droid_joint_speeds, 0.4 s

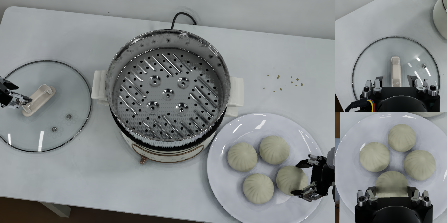R joints 36 35 -126 81 53 10 -29, 412 -333 32, 7 41 -91, 99 -17 0, 69. L joints -47 -37 127 -80 -92 14 19, 543 389 111, 34 -24 -91, -57 -82 0, 54. Camera 112 -37 1138, 38 4 -92, 11 -99 0

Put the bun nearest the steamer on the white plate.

[-0.02, -0.03, 0.05, 0.00, -0.04, -0.02, -0.01, 0.00, 0.00, 0.00, 0.00, 0.00, 0.00, 0.00, 0.00, 0.37]
